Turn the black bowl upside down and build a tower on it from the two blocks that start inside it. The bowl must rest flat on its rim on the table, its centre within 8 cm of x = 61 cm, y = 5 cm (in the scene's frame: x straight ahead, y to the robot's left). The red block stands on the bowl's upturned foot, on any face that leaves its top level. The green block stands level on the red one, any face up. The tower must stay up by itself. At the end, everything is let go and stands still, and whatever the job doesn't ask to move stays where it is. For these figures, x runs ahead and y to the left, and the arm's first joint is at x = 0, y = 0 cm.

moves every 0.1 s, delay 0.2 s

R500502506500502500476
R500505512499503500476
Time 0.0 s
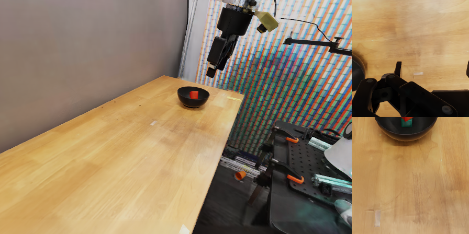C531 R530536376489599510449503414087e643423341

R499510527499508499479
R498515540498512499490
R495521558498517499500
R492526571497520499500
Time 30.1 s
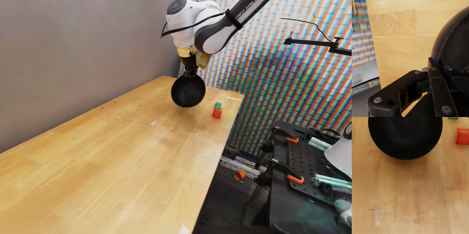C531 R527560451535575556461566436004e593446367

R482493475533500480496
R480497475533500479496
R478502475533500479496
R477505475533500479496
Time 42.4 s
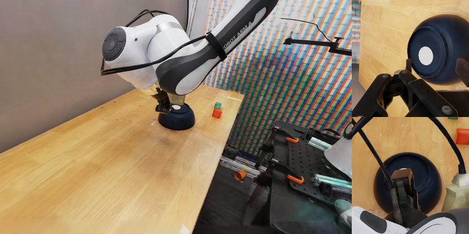C531 R504569400538565566492573433064e579459349

R572495523474459471500
R571501522474459472500
R570510522475460473500
R569516524476460474500
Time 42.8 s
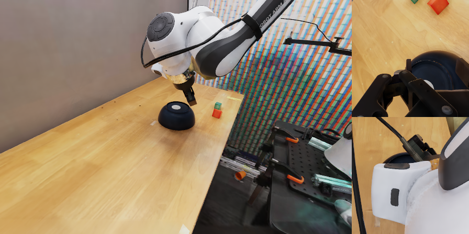C531 R522568409534572561537549421064e592444356

R565522523479464477500
R559525521481469480500
R544520515486476485500
R532514512490481489500
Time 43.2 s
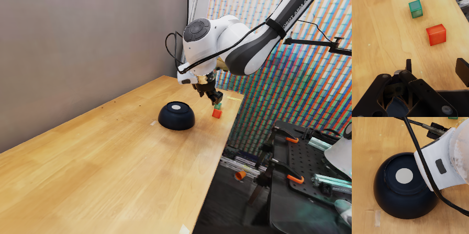C531 R542575416532578554572516433064e601438361

R517505508494487494500
R507499505497491497500
R501495504499494498500
R500493504500495499500
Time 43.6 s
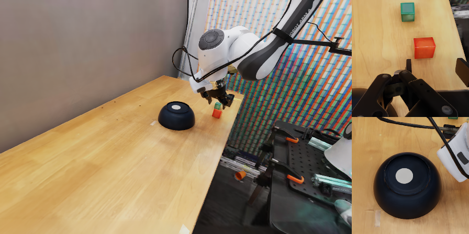C531 R552581419533580550582501443064e603437365

R500493504500496499500
R500494504500496499500
R500495504500497499500
R501496503
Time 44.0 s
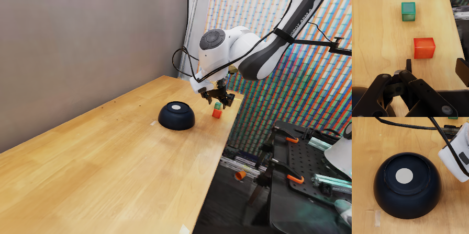C531 R552581419533580550583500445064e604437365

R501498502
hold
hold
hold
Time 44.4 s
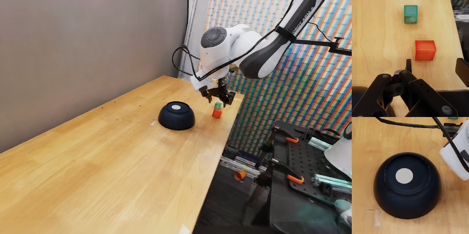C531 R552579419532580551585500447064e605436364

hold
R501505503
R502510505
R505521510
R508531515
R510541518
R510546520
